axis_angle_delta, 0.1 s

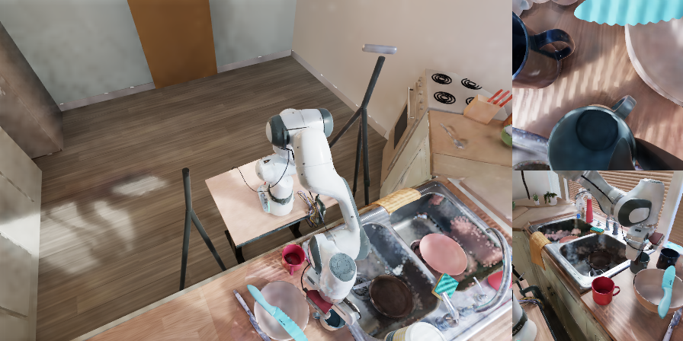R 535 -129 78, 6 3 -100, -96 -25 -7, 7. Camera 650 -459 1124, -57 29 -77, 45 90 0

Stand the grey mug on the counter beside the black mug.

position: 0.6 -0.7 -0.3; rotation: -0.32 -0.71 -0.63 1.0; gripper: 0.0
